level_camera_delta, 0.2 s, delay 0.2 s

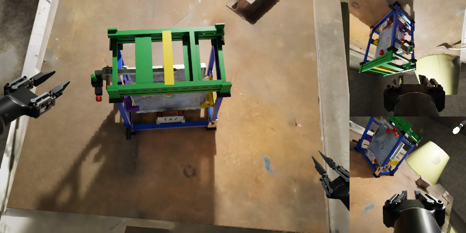R 405 928 197, -41 28 87, 61 -62 49, 21. L -266 692 327, 49 50 71, -82 0 57, 43. Camera 1149, 0 95 32, 100 0 0

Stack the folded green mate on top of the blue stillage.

done
